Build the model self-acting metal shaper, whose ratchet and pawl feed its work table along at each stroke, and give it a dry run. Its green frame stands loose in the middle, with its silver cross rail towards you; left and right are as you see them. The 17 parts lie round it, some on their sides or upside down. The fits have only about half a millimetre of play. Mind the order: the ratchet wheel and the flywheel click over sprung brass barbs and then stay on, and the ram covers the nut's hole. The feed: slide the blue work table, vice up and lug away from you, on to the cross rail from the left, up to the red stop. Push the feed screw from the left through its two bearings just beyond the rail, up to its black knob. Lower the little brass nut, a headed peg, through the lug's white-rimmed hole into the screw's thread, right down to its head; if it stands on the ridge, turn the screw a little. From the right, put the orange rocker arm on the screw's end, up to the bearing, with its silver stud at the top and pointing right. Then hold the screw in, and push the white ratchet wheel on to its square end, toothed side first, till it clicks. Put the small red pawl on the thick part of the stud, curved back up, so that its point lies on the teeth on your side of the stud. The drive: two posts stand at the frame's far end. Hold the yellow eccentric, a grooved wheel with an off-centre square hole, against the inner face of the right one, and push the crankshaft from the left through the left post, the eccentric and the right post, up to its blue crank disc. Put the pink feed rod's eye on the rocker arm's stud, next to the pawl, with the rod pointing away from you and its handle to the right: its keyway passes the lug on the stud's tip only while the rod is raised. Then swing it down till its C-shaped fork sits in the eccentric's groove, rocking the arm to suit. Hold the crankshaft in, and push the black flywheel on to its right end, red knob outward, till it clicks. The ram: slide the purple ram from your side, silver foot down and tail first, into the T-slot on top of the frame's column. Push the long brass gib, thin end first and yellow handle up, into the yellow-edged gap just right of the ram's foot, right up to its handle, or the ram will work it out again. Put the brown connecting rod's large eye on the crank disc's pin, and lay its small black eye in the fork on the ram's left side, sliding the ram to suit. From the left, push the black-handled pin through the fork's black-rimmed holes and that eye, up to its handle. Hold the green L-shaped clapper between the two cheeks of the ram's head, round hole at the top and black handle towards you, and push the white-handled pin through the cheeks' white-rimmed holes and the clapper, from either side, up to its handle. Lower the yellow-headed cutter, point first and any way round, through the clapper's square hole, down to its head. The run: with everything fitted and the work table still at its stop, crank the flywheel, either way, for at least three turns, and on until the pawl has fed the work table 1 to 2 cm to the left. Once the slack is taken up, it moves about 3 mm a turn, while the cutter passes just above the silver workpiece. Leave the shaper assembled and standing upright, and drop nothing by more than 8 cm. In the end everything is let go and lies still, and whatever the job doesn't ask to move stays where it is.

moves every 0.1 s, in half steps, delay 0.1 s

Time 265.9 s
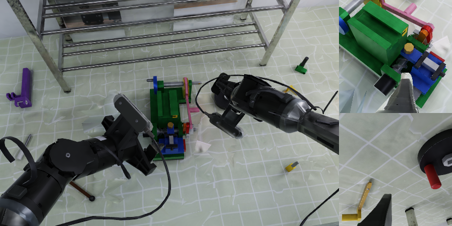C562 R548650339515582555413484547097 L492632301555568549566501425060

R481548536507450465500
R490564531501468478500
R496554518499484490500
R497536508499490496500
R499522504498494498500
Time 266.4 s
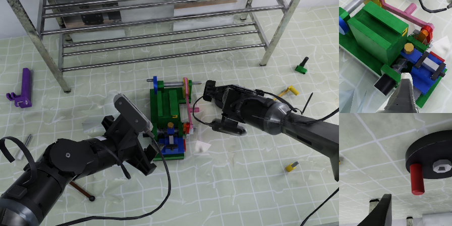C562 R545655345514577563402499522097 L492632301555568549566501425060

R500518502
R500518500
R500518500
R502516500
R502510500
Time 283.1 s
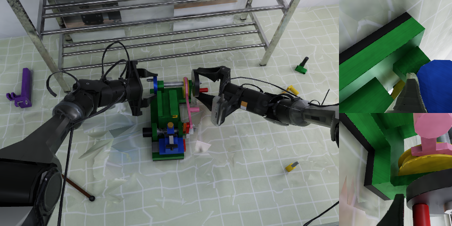C562 R520653352418521553497405532078 L491653349560557555493435576052

R496500497 L506500499
R496500497 L508500497
R496502497 L508500497
R496500497 L508500497
R495498495 L508500497
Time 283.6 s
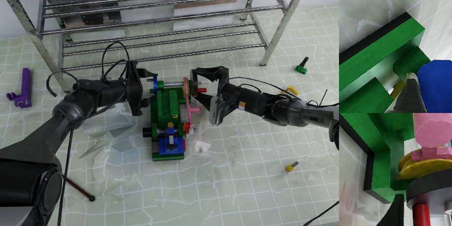C562 R519653352418521554497405532078 L491653349560557555493435576052

R495498495 L508500497
R496500497 L508500497
R495500495 L508500497
R495498495 L508500497
R496500497 L508500497
R496500497 L508500497
R495498495 L508500497
R495498495 L508500497
R500500498 L508500497
R502498500 L508500497
R506498503 L506500497
R508500503 L504498497
R510500503 L504498497
R509500505 L504500497
R509500505 L504500499
R509500505
R509500505
R511500506
R511500506
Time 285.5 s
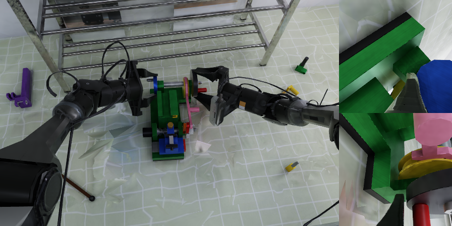C562 R519653352418521553496405532078 L491653349560557555493435576052

R511500506
R509500505
R509500505
R509500505
R509500505
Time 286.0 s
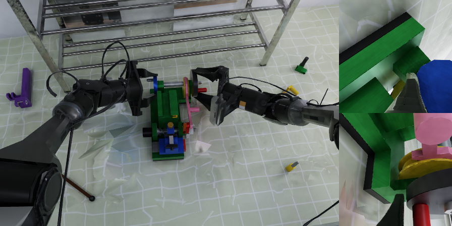C562 R519653352418521552496405532078 L491653349560557555493435576052

R509500505
R507500505
R507500505
R506500503
R506500503
R506500503
R506500503
R506500503
R506500503
R504500503
R504500503
R504500503
R504500503
R504500503
R504502503
R504500503
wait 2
R498500498500500500514 L500498500500500500514
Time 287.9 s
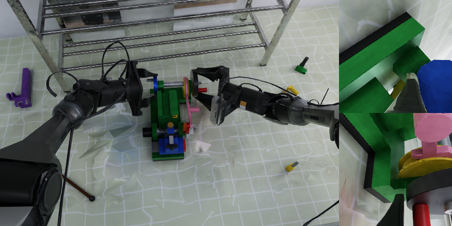C562 R519653352417521552496405532078 L491653349560557555493435576052

R495500493500498500509 L498498502500500500508
R485500488 L496500501
R467502476500488500500 L488502502
R463502471500488498500 L488502500
R461502471500488498500 L488502500
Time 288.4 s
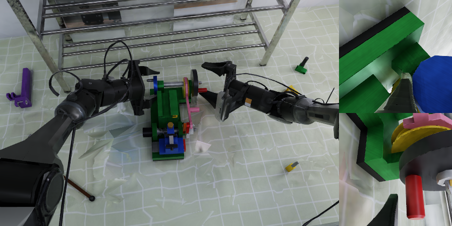C562 R524653355420521557499406533087 L493653349561557555493435575061

R461502471500486498500 L488502500
R461500471502486500500 L488502500
R467500474502488500500 L488502500
R474500481502492500500 L492502499
R487500488 L494502499
R495500493 L494502499
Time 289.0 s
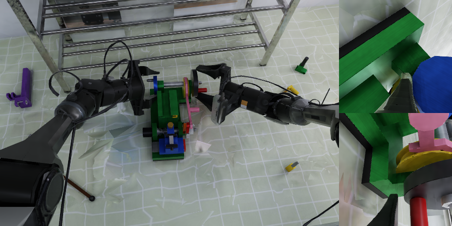C562 R520653352418521553497405532087 L492653349561557555493435575061

hold
hold
hold
hold
hold
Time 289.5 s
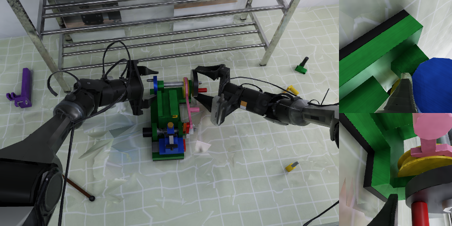C562 R519653352417521553497405532087 L492653349561557555493435575061

R508498497 L495496493
R517496492 L489492489
R530492486 L478480481
R539488481 L471468476
R549486478500502500500 L467462472
R550484474 L465462471504500503500
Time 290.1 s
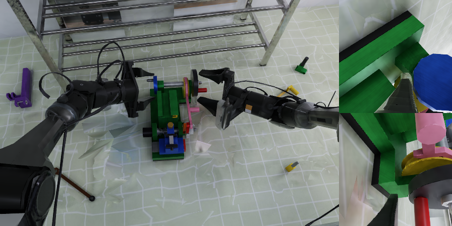C562 R523652348417521552496406533087 L488651346561558555492436576061

R536484474487502506500 L453458488513502512500
R521482477474504511500 L441454506521504521500
R512482473461508517500 L415444521532508534491
R508482471453510518500 L393436528539508543491
R511486465443514521500 L373430528541510554490
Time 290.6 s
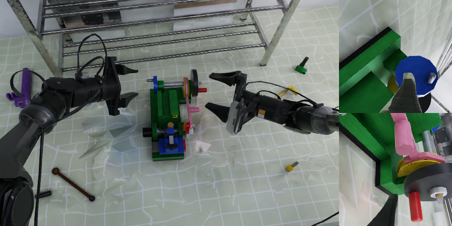C562 R527648342416522550503411545087 L476643345555559559501428570055

R511486461435516522500 L364428523540512562493
R512488453426518525500 L356438509535512569491
R513488449422520524500 L351448499531514573493
R515490446420524524500 L350464488524516576492
R515490444420526524500 L349476480518518577495
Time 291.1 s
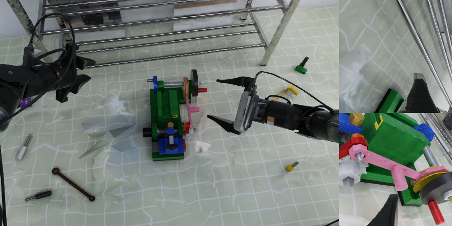C562 R529644332417531547523443578087 L447633348535564569539423551040

R515492446424526522500 L350490478510520580500
R515494447429526521500 L350498478506520581500
R513498459443522517500 L352512491499524583500
R514502472456520512500 L352522505497526582500
R510504487475512507500 L359544528494528578500
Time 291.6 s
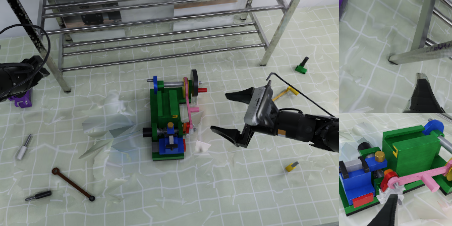C562 R531641320419540543543489590087 L416635343510574567580454539037

R506504497488508500500 L366562541492528574500
R506504501494504499500 L390576552492524559500
R506502503 L412582557496520550500
R504504503 L445568551500514532500
R503502504 L470552543504508519500
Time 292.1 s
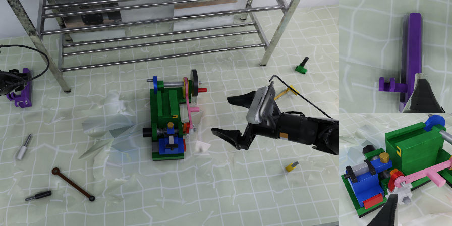C562 R532641319419541543546498589087 L393652350491579561597493524037

R505502505 L486522530507504509500
R504500503 L493498521507502507500
L498484518507500505500
L500480516508500503500
L500482516508500503500
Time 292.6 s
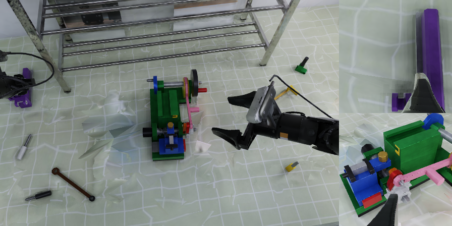C562 R532642319420542543547498588087 L390658353489579560598498521037

L500486514508500503500
L500488512506500503500
L501492508
L501496504
hold
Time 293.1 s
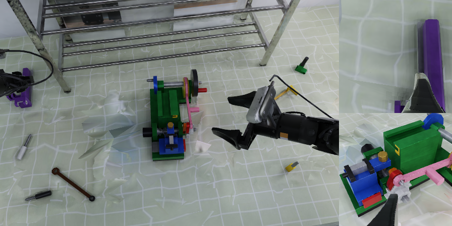C562 R532642319420542543547498588087 L389657354487577562598499522037

hold
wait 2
L499516506500500500495
L498528512500500500495
L498534514
L500534512
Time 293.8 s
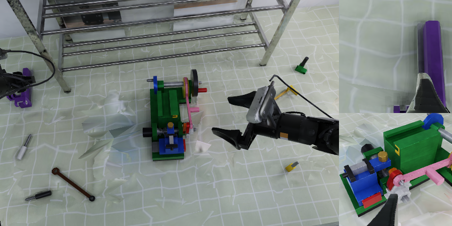C562 R532642319420542543547498588087 L389659355487577563598499522033

L499522510
L499516510
L497512510
L497514510
L499514510
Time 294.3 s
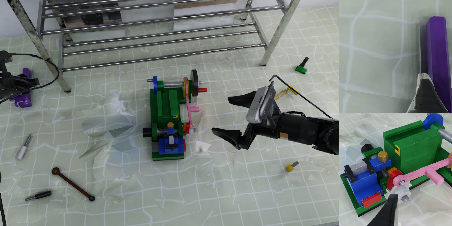C562 R532642319420542543547498588087 L389664357487577562598499522033

L499514508
L499512508
L499508506
L500504502
hold
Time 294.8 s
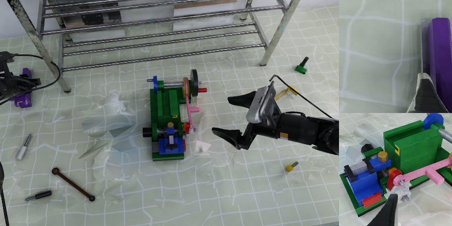C562 R532642319420542543547498588087 L389666359487577563598499522033

hold
hold
L500502500500500500468
L500502500500500500468
L498502500500500500482
L500502500500500500485
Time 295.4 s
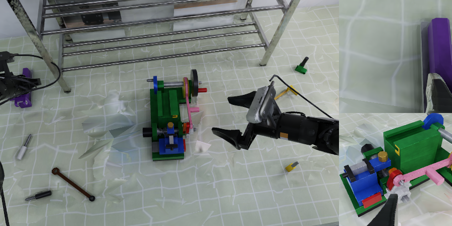C562 R532642319420542543547498588087 L389666359487577563598499521016

L500502500500500500485
L500502500500500500485
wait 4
L500476500
L502448500
L521412475493498495490
L539378451489496494490
L563376417483492494490
L578398393479490493490
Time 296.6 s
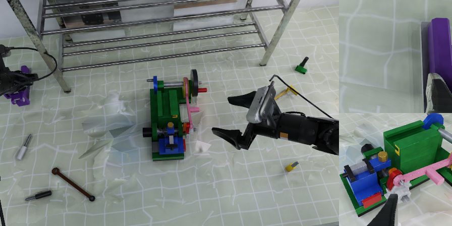C562 R532642319420542543547498588087 L393655354489580559597496523016

L591436377475490493490
L597458372472490494490
L605470379474492497490
L612474386476492501490
L621478405483498504490
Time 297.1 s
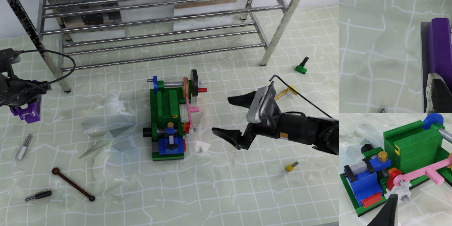C562 R532642319420542543547498588087 L414644332491590544596496528016

L630482418487502506490
L637484439493508509490
L641484454499510510490
L644484466505514511490
L643482474509514509490
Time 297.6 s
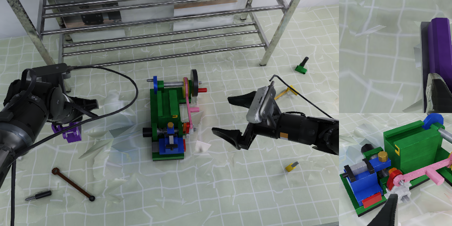C562 R532642319420542543547498588087 L445641319490592538598501522016

L642480476511516508490
L640480476513516506490
L639478468516516504490
L638478464518516502490
L633480453522512499490
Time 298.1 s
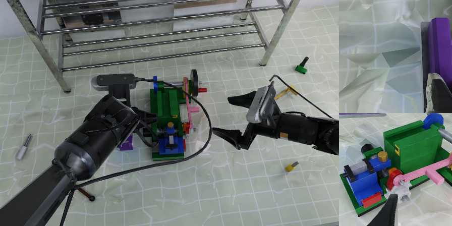C562 R532642319420542543547498588087 L478639314494589546600503508016

L630480444525510497490
L594490442529498496490
L575496439535492493490
L565512462530500488490
L552526491522506487490
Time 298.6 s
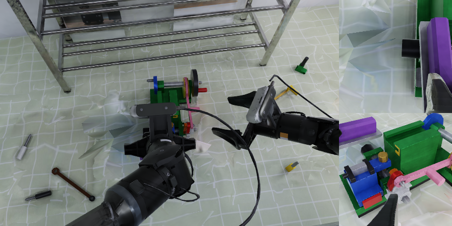C562 R532642319420542543547498588087 L496641302491580559599504510016

L511516511511502495490
L490508513506498501490
L485498508506496503490
L485494508505496505490
L485492508503496504490
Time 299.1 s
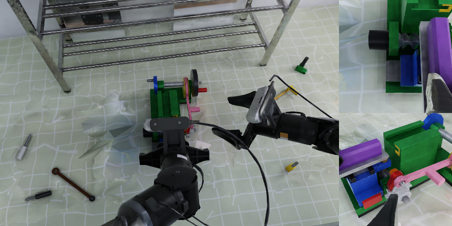C562 R532642319420542543547498588087 L502645301498577563600498507016

L485492508503498504490
L489492507
L491494505
L494494503
L494496499
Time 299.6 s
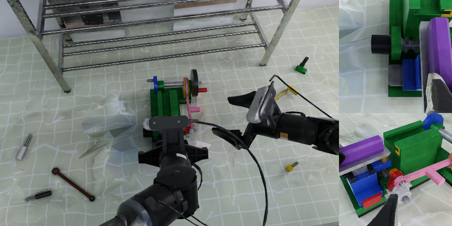C562 R532642319420542543547498588087 L502644302497576564600499507016

L496498499
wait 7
L500500502498500500490
hold
hold
L502500502
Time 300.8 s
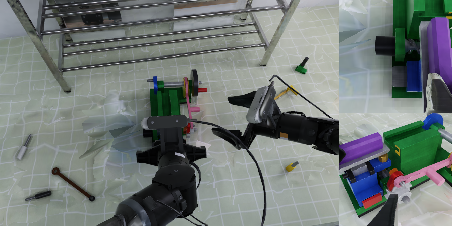C562 R532642319420542543547498588087 L500644302496576565600499507016

L501500504
L503500506
L503498508
L505498509
L505500509
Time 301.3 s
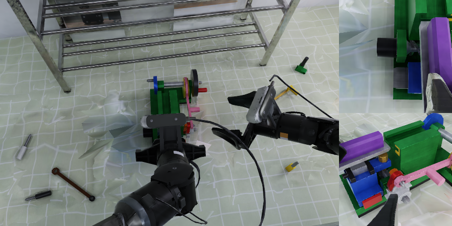C562 R532642319420542543547498588087 L500643303496577564600499508016

L505502507
L505504505
L506506503
L506506501
L506504501
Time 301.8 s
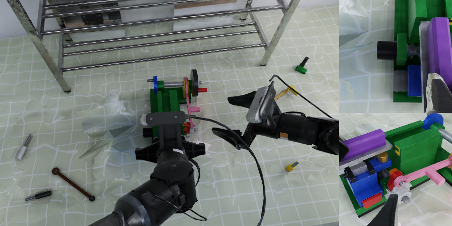C562 R532642319420542543547498588087 L500643304496577564600499508016

L504502501
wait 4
L502502500
L504500503
L504500503498502500490
L504500503
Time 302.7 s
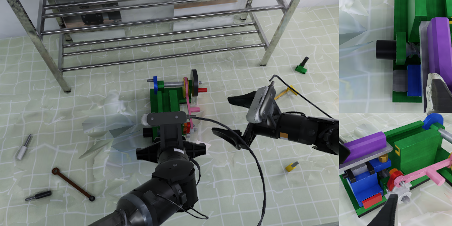C562 R532642319420542543547498588087 L500644304495577564600499508016

L504500503
L501500504
L501500504
L499500506
L499500506
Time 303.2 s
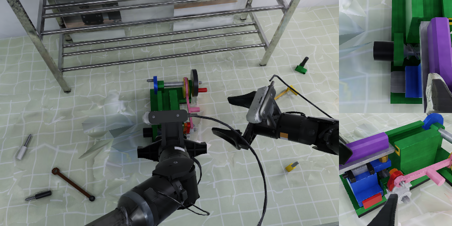C562 R532642319420542543547498588087 L501644305496577563600500507016

L499500506
L499500508
L499502508
L499502508
L499502506
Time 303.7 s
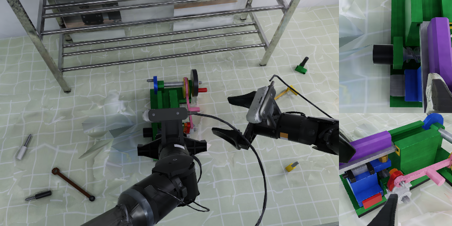C562 R532642319420542543547498588087 L501644306496577563600499507016

L499502506
L497504506
L497504506
L499502506
L499502508
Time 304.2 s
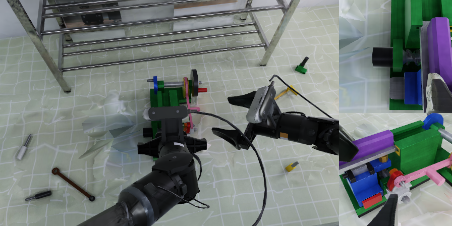C562 R532642319420542543547498588087 L501643307496577563600499507016

L500500500
hold
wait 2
L496502501502500500509
L494502501
L494502503
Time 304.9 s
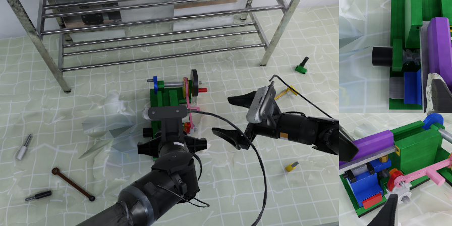C562 R532642319420542543547498588087 L501643307496578563600499507016

L495502505
L494502511
L494502515
L493502521
L492502527
L492500529
L492498529
L500500500500500500500
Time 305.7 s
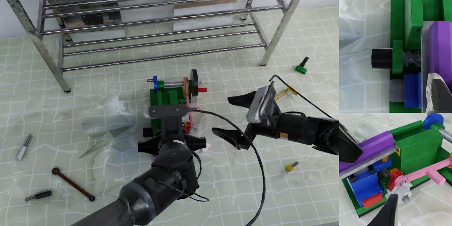C562 R532642319420542543547498588087 L501645308496578562600499507016

L500500500
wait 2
L498498502500500500506
L496498501498500502500
L494496501494500501500
L494496501490498501500
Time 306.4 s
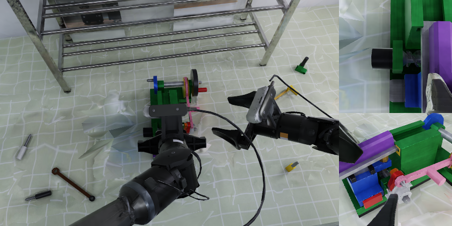C562 R532642319420542543547498588087 L501645308496579562600499506016

L494494501488498500500
L494494501486498498500
L492494501486498498500
L492494499486498498500
L494494499490498501500
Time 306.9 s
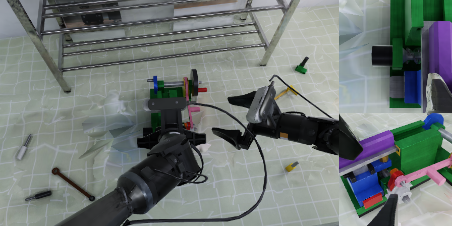C562 R532642319420542543547498588087 L501644308497583555600499507016

L494496499492498501500
L494498499
L494498499
L496498501
L498500502
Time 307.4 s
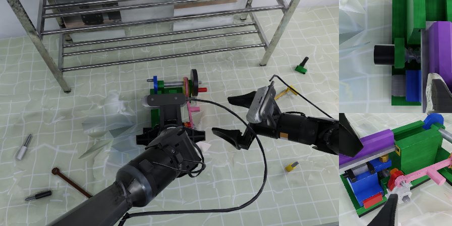C562 R532642319420542543547498588087 L500643308497585552600500507016

L498500502
L499500504
L499500506
L499500508
L499500508
